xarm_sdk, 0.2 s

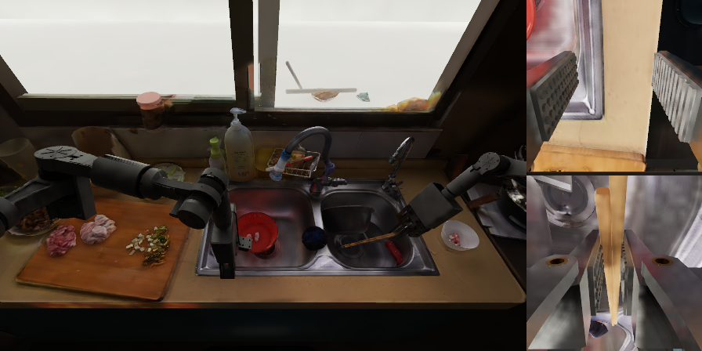R 480 -439 219, -7 36 -93, -99 -16 1, 10. L 342 77 301, 0 0 -100, -100 0 0, 48. Base. Camera 61 -3 938, 68 0 -73, 0 -100 1
right.set_servo_cartesian([479.9, -438.7, 219.0, 179.6, 21.5, -80.7])
right.set_gripper_position(103)
left.set_servo_cartesian([342.3, 76.6, 301.4, -180.0, -0.1, -89.8])
left.set_gripper_position(505)
base.move(0.0, 0.0, 0.0)

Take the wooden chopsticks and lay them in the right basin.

right.set_servo_cartesian([479.9, -437.3, 207.8, 179.6, 18.7, -80.7])
right.set_gripper_position(28)
left.set_servo_cartesian([342.3, 76.7, 301.4, -180.0, -0.2, -89.8])
left.set_gripper_position(523)
